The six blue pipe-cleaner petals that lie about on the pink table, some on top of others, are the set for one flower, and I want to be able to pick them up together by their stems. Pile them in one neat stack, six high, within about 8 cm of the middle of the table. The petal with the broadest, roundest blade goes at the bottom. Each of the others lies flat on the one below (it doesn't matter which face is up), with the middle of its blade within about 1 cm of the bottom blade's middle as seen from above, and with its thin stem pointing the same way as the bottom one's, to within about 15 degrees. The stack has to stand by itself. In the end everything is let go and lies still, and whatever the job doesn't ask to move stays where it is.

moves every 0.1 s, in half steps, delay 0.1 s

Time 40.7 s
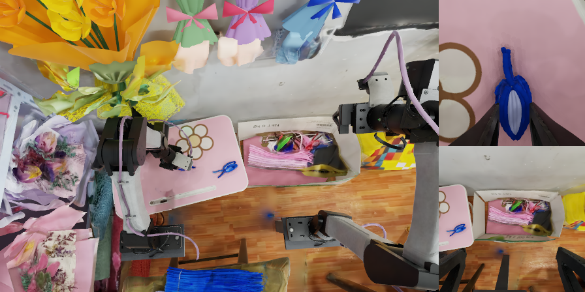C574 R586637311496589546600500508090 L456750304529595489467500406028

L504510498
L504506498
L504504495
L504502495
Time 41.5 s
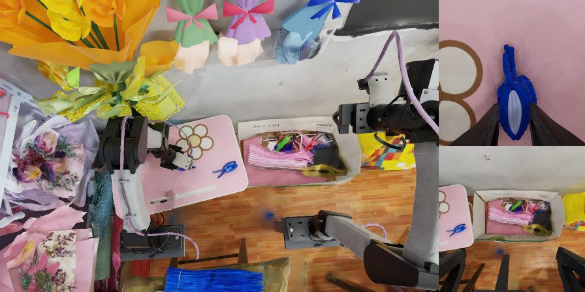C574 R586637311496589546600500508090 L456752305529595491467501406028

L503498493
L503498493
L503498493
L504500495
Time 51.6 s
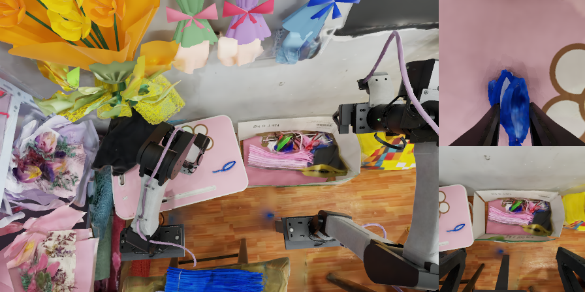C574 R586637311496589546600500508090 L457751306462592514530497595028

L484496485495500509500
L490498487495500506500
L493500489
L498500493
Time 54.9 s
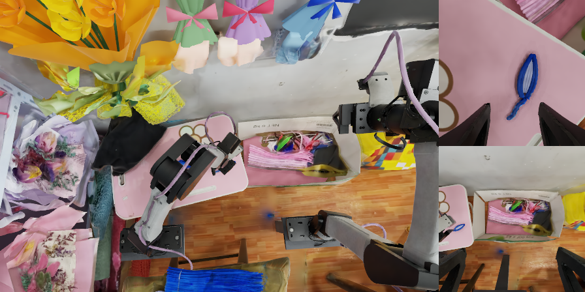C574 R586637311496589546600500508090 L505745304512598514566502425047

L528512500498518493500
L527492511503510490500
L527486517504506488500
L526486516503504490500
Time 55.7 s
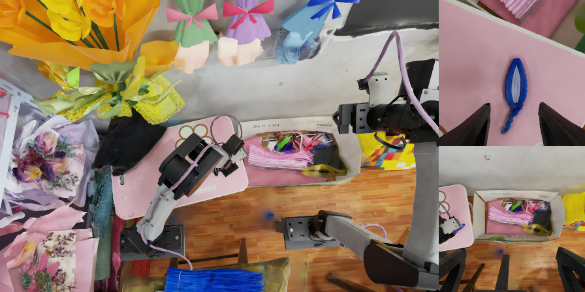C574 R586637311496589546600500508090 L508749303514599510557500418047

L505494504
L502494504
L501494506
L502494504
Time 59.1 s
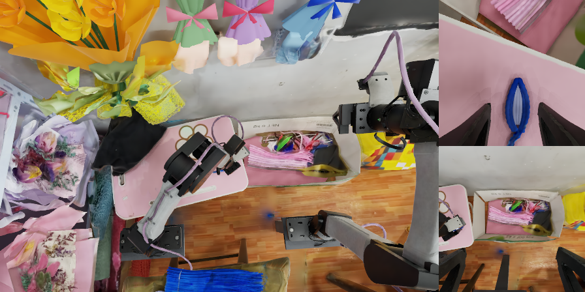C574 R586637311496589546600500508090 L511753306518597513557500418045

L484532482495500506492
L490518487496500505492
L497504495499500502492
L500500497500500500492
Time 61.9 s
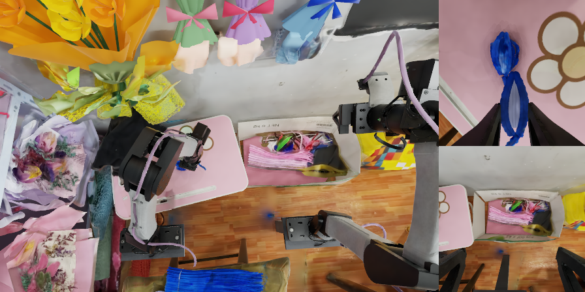C574 R586637311496589546600500508090 L466737305483598504521500598026

L439548492498460506500
L465550489497480503500
L485538496500490503500
L489530501500494503500
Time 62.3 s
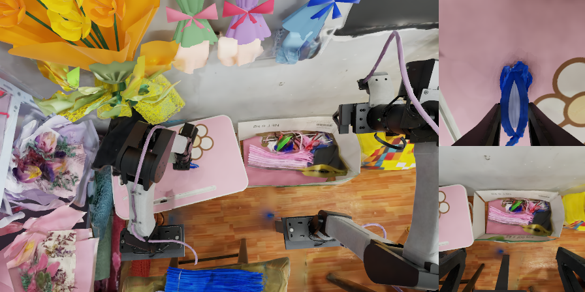C574 R586637311496589546600500508090 L458744304481598499498501600026

L492524501
L491520498
L492512501
L492508504
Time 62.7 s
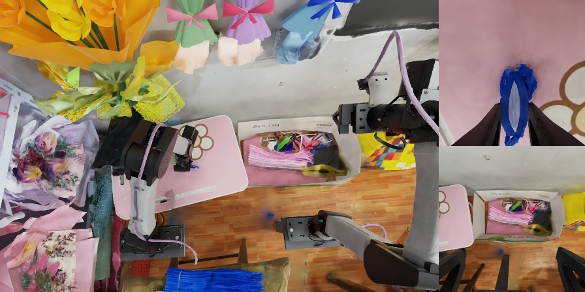C574 R586637311496589546600500508090 L458748304481598499498501600026

L492506504
L493504502
L492502501
L492500501
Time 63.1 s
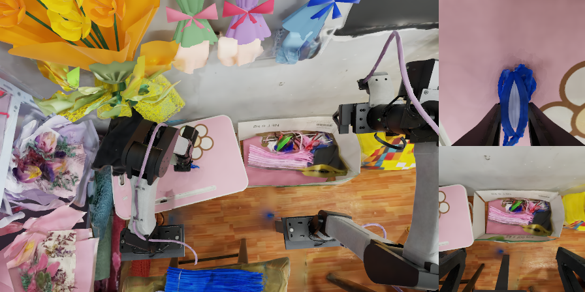C574 R586637311496589546600500508090 L458749304481598499498500600026

L490500500
L490500500
L491500498
L493500497
L492500494
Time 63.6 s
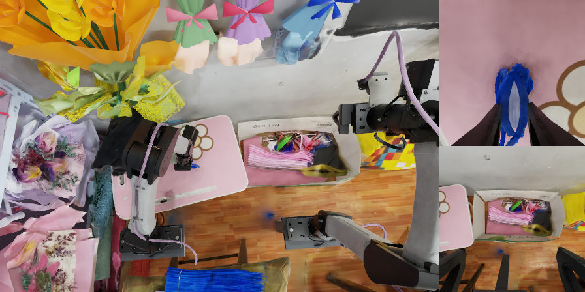C574 R586637311496589546600500508090 L458749305481598500497500600026

L492500494
L494500495
L497500497
hold
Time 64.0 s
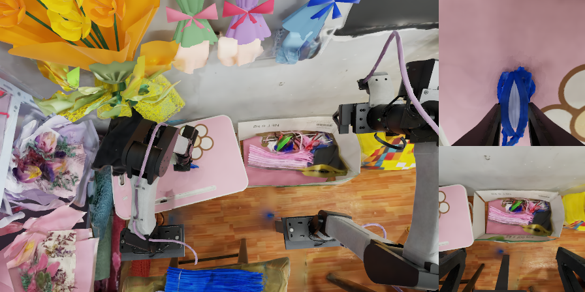C574 R586637311496589546600500508090 L457749304480598499496501600026

hold
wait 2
L500500500500500500523
L500500500500500500523
L500500500500500500514
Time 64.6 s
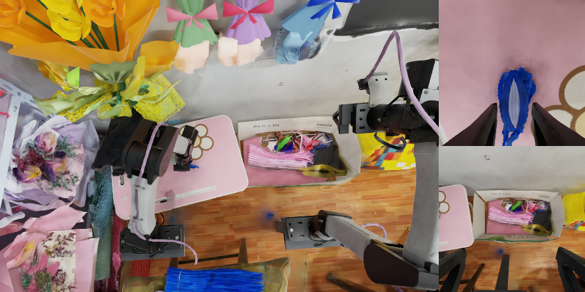C574 R586637311496589546600500508090 L457749304480598498496501600040

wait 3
L500490500
L500480500
L504458501500500500510
L509436505503500500510
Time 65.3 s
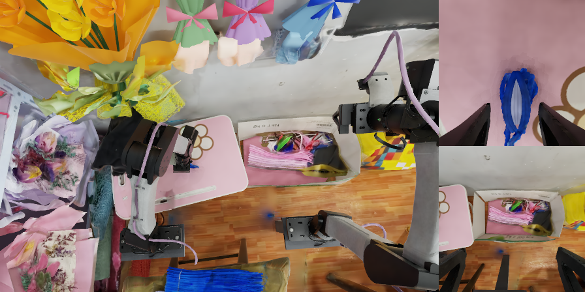C574 R586637311496589546600500508090 L456749303479598497496502600049

L522414510506500499517
L533404514507500498512
L536418506504500498513
L539432503501502498507
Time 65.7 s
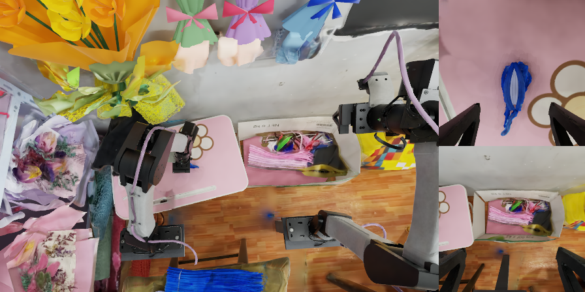C574 R586637311496589546600500508090 L458739304479598498495501600070

L527454501
L519466502
L512474504
L514476509505500497500
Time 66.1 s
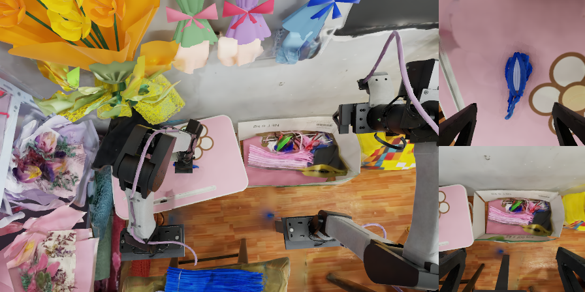C574 R586637311496589546600500508090 L461735303478598496495503600074

L516476513508500496500
L514476514508502496500
L513480513508502496500
L509488508
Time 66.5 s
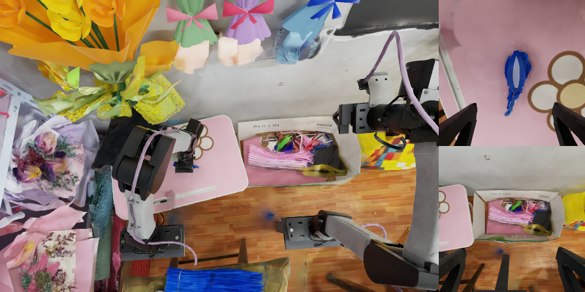C574 R586637311496589546600500508090 L462733304479598497495502600074

L504498501
hold
hold
hold
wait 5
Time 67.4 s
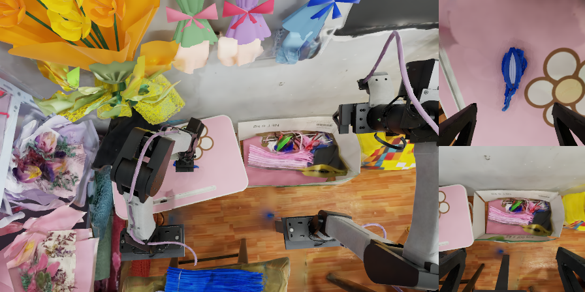C574 R586637311496589546600500508090 L462732305479598499495500600074

hold
hold
hold
hold
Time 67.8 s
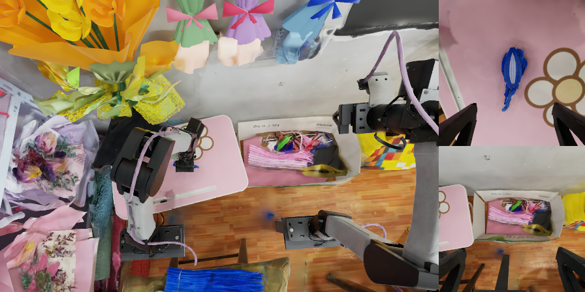C574 R586637311496589546600500508090 L462732305479598499495500600074

hold
hold
hold
hold
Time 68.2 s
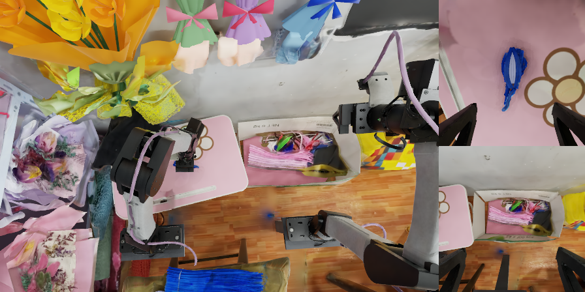C574 R586637311496589546600500508090 L462732305480598499495500600074

done
